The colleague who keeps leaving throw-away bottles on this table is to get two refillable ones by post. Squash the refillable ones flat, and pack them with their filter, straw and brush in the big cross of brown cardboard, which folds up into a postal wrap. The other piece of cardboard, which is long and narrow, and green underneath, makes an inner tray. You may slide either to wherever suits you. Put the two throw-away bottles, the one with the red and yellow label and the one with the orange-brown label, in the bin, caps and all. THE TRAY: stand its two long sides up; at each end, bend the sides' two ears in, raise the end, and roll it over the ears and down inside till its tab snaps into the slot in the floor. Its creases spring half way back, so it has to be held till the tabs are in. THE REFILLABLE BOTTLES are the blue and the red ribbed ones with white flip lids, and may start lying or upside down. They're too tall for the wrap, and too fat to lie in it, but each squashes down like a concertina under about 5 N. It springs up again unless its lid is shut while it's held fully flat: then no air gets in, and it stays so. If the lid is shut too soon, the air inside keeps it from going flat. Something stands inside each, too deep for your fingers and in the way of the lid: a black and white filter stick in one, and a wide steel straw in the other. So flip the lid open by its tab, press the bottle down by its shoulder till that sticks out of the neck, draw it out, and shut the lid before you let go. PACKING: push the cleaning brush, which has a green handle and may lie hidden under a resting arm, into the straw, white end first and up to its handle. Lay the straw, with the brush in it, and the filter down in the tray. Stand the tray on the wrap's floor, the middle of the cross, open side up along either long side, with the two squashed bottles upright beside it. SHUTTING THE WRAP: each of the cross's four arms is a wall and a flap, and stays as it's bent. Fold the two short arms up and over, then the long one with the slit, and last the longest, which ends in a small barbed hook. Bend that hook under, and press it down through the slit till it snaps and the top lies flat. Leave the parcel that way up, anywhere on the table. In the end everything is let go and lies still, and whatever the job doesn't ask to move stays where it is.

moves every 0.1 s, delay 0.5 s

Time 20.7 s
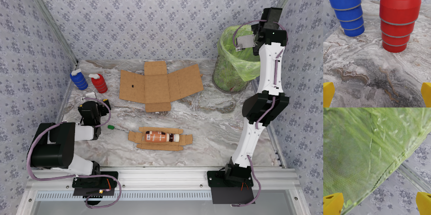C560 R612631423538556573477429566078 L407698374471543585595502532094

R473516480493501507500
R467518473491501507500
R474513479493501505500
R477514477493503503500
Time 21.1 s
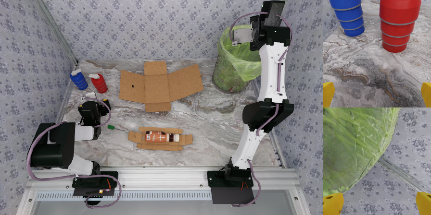C560 R600619417532551580480422559078 L407698374471543585595502532094

R479520475491504503500
R475527470488504503500
R480523477490504502500
R481523476490504501500
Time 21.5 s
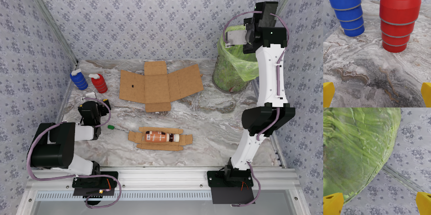C560 R590620410527556578484423561078 L407698374471543585595502532094

R482526473489505500500
R478530469487505500500
R483526475489504499500
R485526474489504499500
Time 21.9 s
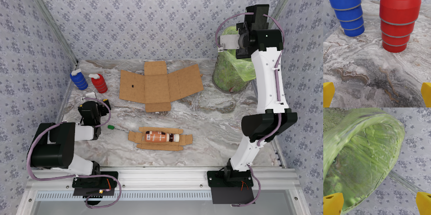C560 R581623403524562575487425565078 L407698374471543585595502532094

R487528471488505498500
R482532466487504497500
R485527473489504497500
R487527472489504496500
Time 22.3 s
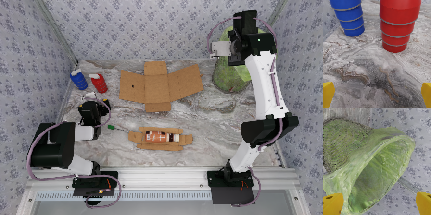C560 R572627396522567571489430570078 L407698374471543585595502532094

R487528472488505496500
R483532466486504495500
R487527472488503495500
R489528472488503495500
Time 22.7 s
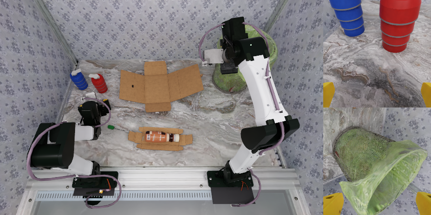C560 R565632388522573565489436576078 L407698374471543585595502532094

R489529471488504494500
R484532466487503494500
R488527472489502494500
R488527474489503494500
